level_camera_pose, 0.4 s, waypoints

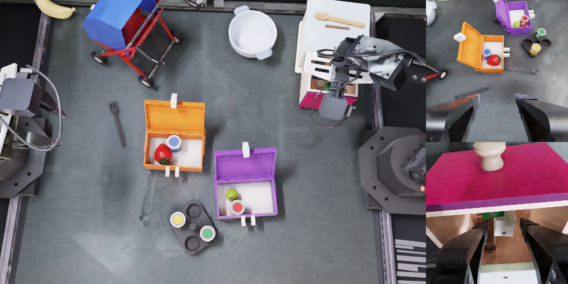R 281 870 404, 5 97 23, -98 1 19, 38. L -270 676 209, 62 78 -1, -2 1 -100, 42. Camera 939, 1 97 26, 100 -1 0
R570718351505597523402501519038 L432669302562578499498501400042

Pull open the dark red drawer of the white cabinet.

R570718350505597523402501519000 L432669302562579499497501400042
